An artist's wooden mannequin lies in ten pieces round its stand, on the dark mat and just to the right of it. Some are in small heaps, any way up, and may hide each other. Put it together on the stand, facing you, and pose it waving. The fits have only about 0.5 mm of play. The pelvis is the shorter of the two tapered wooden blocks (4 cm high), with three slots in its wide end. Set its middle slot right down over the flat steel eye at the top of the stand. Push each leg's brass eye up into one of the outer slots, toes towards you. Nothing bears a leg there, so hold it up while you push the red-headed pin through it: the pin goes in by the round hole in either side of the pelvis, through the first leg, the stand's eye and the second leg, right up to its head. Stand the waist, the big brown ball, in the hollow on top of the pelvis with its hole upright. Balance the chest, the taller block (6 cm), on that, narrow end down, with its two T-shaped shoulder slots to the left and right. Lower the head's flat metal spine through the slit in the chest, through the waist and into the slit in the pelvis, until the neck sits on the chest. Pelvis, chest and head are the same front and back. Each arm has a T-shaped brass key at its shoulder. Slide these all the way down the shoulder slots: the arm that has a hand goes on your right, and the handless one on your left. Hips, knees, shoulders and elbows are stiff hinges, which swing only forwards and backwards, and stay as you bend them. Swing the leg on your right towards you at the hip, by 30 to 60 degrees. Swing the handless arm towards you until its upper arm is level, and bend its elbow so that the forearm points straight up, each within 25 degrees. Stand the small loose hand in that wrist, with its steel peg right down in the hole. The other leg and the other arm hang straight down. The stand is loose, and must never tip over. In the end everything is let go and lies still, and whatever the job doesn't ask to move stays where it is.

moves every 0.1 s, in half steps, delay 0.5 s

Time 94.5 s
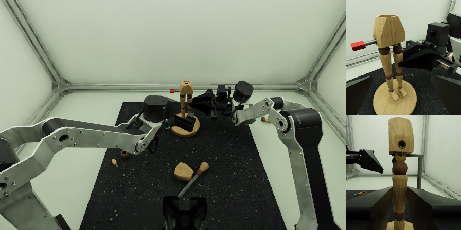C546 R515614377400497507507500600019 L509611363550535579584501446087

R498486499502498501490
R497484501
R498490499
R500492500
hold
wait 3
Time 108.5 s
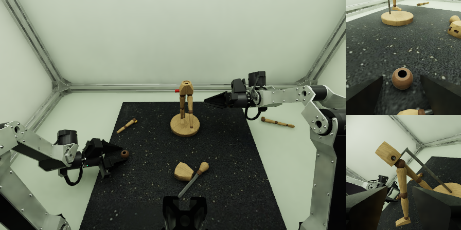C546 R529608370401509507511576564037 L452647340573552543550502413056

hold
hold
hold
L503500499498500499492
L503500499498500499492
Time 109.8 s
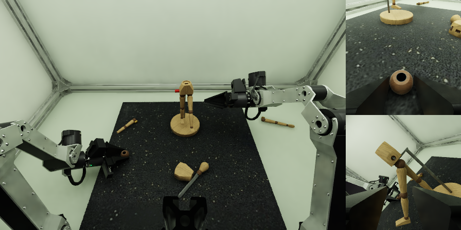C546 R529608370401509507511576564037 L453648340574552543550501413034

L500500500500500500492
hold
hold
hold
R497494507512498498540 L499472502
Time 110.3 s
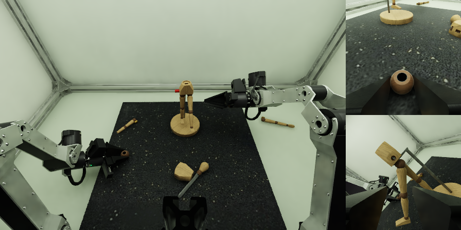C546 R529608370401509507511576564037 L453648340574552543550501413031

R493490517522498494540 L500442504
R492486520523498492538 L507422516
R491488518521498489518 L514416529507502503490
R489490513521496489507 L521420530506504502490
R487490510521494491500 L528424533506506502490
R488490508521494491500 L536428534506506502490
R489490506520494488500 L542432536506506502490
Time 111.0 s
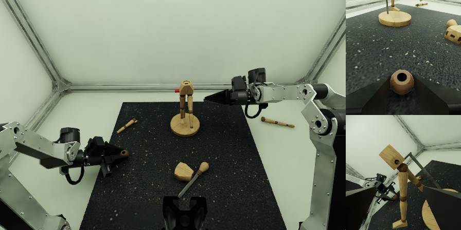C546 R529605372401511508513567573081 L454641340574553541550497414031

R490488505520494488500 L545434533504506501490
R488486504521492491500 L547434529504504500490
R488488504521492491500 L547436527504504500490
R490490505521494489500 L549436528504506500490
R490490505521494489500 L549438528504506500490
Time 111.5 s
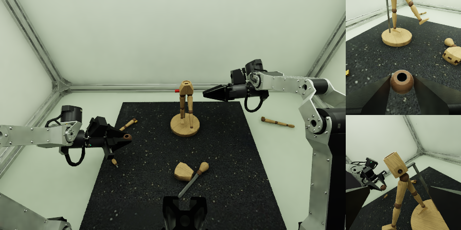C546 R528602374402517506514549586087 L461626346575554539547498412031

R490488505521492489500 L548438530505504498490
R487488506521492489500 L550442531503504499490
R488490508521494489500 L550444531503504499490
R489492506521494491500 L551444533503506499490
R490490505521492491500 L551446535503506499490
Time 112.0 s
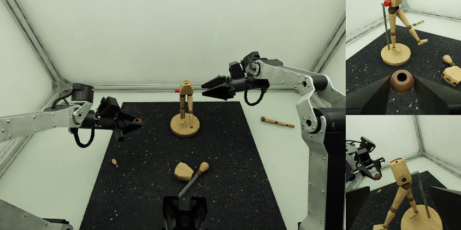C546 R526597375403524505512530595087 L472611353576554537544500410031

R490490505521492489500 L552448538
R489490506521494489500 L552450538503504497490
R490496503513496494500 L556454539
R494504500 L557460542501504498490
R496506500 L557462542
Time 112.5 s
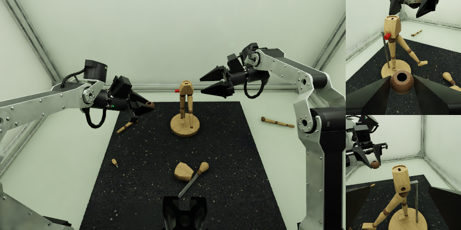C546 R525593376405530505509512599087 L483600359577553535542500409031

R496506500 L559464542501506498490
R496506500 L557468540
R496508499 L553476534
R496506499 L544482526502504501490
R498504499 L534496518
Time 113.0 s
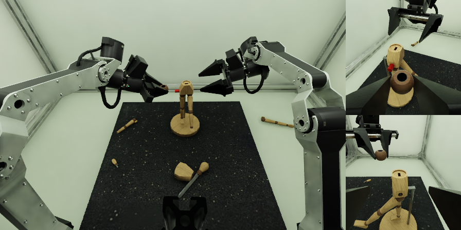C546 R524591377406534506506499600087 L497589368579551533539500408031

L526506515
L522514511
L519510507
L517508507501502498490
L515506506
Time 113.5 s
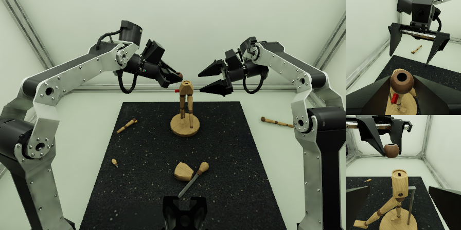C546 R523591377406534505506500600087 L508583375580551531536500407031

L515506506
L515506506
L511502504
L506502502
L501498503
